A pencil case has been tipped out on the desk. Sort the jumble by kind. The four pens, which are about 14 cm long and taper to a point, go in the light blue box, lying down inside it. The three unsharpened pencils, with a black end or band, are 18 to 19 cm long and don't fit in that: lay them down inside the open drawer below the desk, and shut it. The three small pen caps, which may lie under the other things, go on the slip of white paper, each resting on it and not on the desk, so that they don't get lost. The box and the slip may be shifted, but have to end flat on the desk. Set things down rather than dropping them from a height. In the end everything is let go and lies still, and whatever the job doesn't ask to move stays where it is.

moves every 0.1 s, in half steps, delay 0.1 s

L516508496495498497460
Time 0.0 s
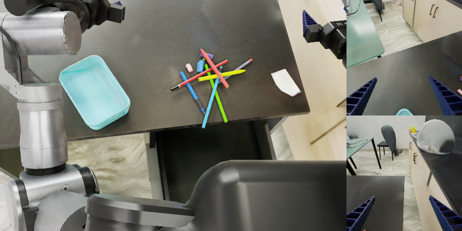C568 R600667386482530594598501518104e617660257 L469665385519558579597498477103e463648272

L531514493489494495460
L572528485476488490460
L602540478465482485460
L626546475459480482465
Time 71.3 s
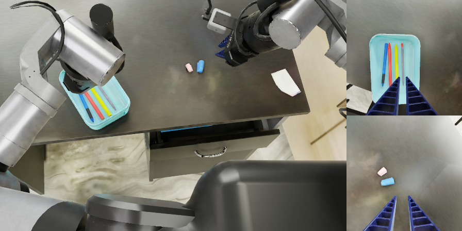C568 R542699375457586528532486594024e613630308 L468693347491594532581488558013e441628270

R494510492496494499523
R485520484494486501523
R471534476491474502513
R462548472489468503500
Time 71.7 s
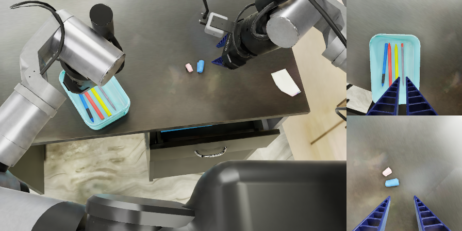C568 R539702372454586521524489596046e611630308 L468693347491594532581488558013e441628270

R469546484491482502500
R484540500
R488528505
R489520503
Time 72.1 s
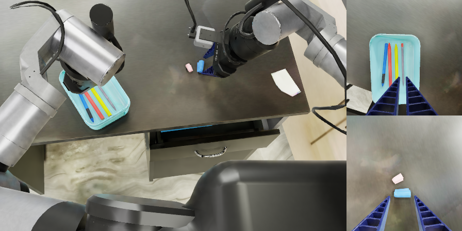C568 R533711369451587512513493599047e602630308 L468693347491594532581488558013e441628270

R495508505500500500460
R500502502500500500460
R501500502500500500467e507492506
R500500500500500500469e507492506
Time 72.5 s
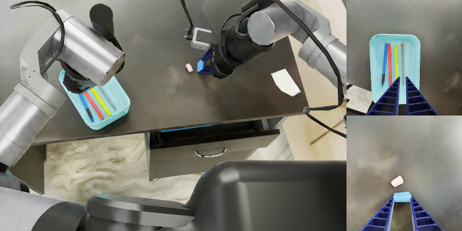C568 R532712369451586512513494599032e598629308 L468693347491594532581488558013e441628270

R505502503502500499469
R502502500500500500469
hold
hold
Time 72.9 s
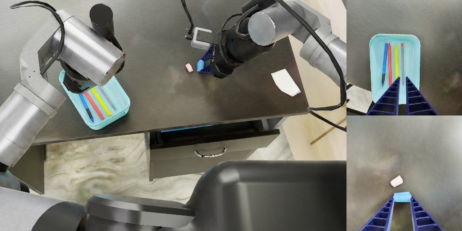C568 R532712370451586512513493599032e599628309 L468693347491594532581488558013e441628270

hold
hold
hold
R500484500
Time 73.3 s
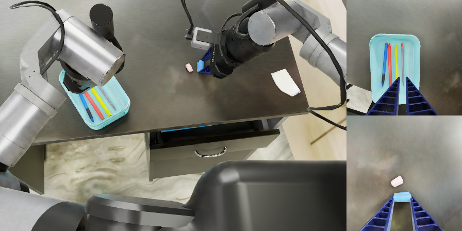C568 R532712370451586512513494599032e599628309 L468693347491594532581488558013e441628270

R502470500
R528458495499498494490
R554454489499498485490
R590464479498498477490
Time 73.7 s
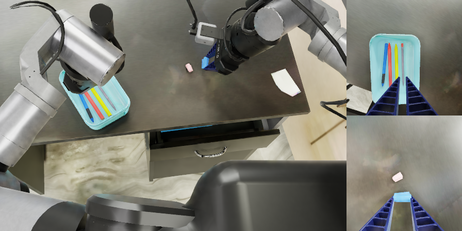C568 R537706369454588512514494599032e605626310 L468693347491594532581488558013e441628270

R611474470493498471490
R625488469493498469490
R623496471495498472490
R626504467493498471490
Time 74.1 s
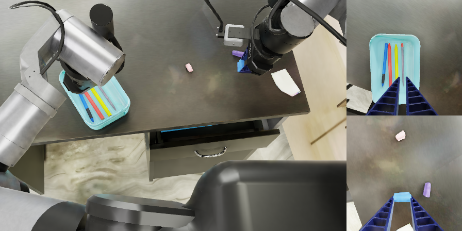C568 R560701364473596507512496599032e619622311 L468693347491594532581488558013e441628270

R627504468491500471490
R618504472492500473490
R610504474494500476490
R577504480494500482490
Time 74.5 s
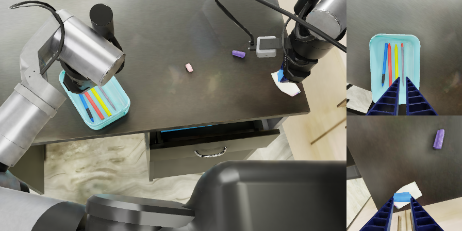C568 R586702358493600502511499599032e629620309 L468693347491594532581488558013e441628270

R548502487497500489490
R520500495
R507500498
hold
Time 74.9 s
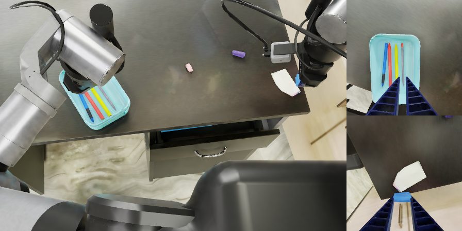C568 R595702356500600500512500599032e633619308 L468693347491594532581488558013e441628270

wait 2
R499514498
R496526499
R499534498
R500536500
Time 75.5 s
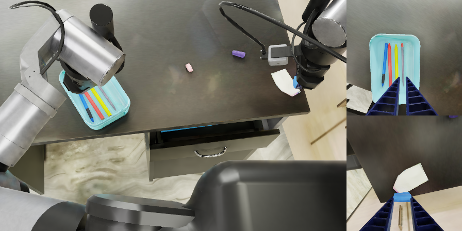C568 R594705356500600500511500599032e632620308 L468693347491594532581488558013e441628270

R502530499
R502524499
R502512500500500500514
R500506500500500500510
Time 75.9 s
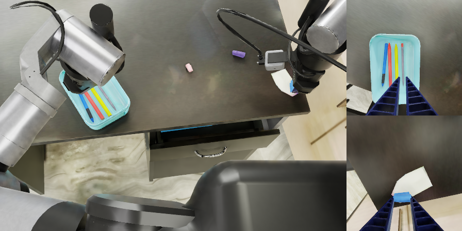C568 R594711355500600500511500599032e630622308 L468693347491594532581488558013e441628270

R500502502500500500508
hold
hold
hold
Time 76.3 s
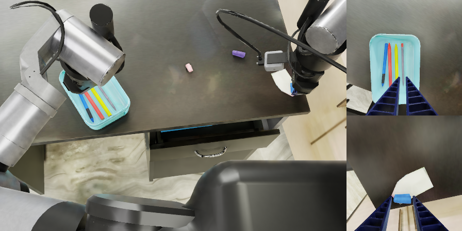C568 R594711355500600500511500599041e630622308 L468693347491594532581488558013e441628270

hold
R500484500
R500466500
R499454504501520502491
R497452503503540505491
R497460503505556505495
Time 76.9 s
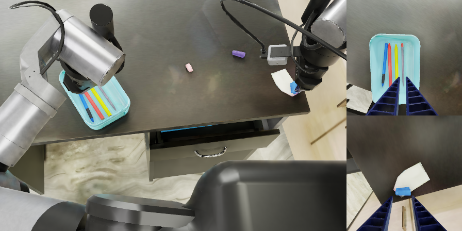C568 R594705355499600500522500598035e632620308 L468693347491594532581488558013e441628270

R495468503504564507500
R493480502502566509500
R490484506500566508500
R485488511500566508500
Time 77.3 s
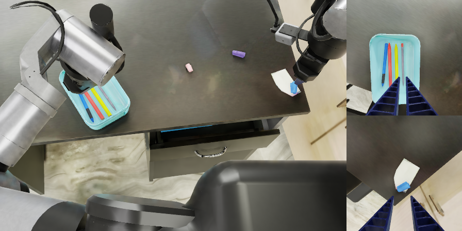C568 R593699356496600504564500577033e634620307 L468693347491594532581488558013e441628270

R480490514500568510500
R475494518500568510500
R472496522500568510500
R468498523497566512500
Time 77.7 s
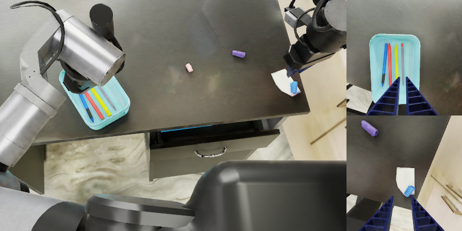C568 R589697359492599507593505536033e632621307 L468693347491594532581488558013e441628270

R470498523497566512500
R471500524497568512500
R472500522497568514500
R472502520494566515500
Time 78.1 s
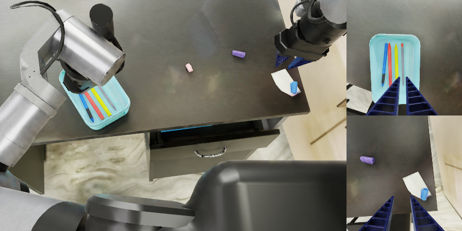C568 R582697364487599510598514487033e628624308 L468693347491594532581488558013e441628270

R472500520494566515500
R472500520494568515500
R472502520492566515500e479524493
R472502520492564515500e475524492
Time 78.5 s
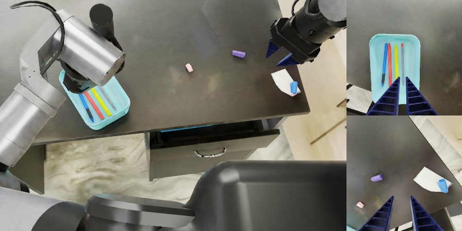C568 R577698368483598514578522441033e625626307 L468693347491594532581488558013e441628270

R471500518492566517500
R472500520491566518500
R472502520489566518500
R473502518489566518500
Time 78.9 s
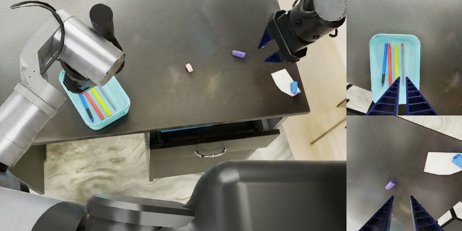C568 R571698372479596517538524411033e621630306 L468693347491594532581488558013e441628270

R473500518489564518500
R473500518489560518500
R475500518489556518500
R483502512493540513500
